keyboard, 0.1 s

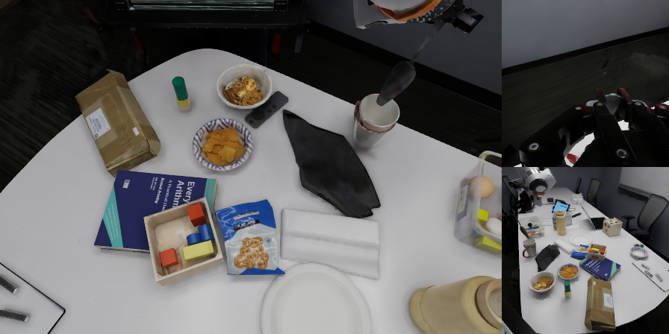R 329 367 476, 63 59 50, 62 0 -79, 20. Camera 732, -1 89 45, 100 1 0

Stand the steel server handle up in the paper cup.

> f12 s1 x20
